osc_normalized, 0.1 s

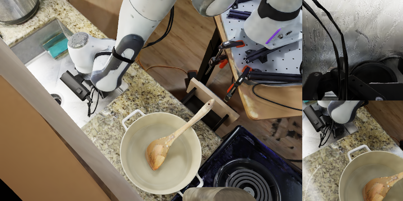R 695 49 28, 7 5 -100, 59 -80 0, 82. Camera 514 489 911, -6 -37 -93, -99 15 0

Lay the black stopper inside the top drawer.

[-0.015, -0.012, -0.009, 0.000, 0.000, 0.000, -0.99]
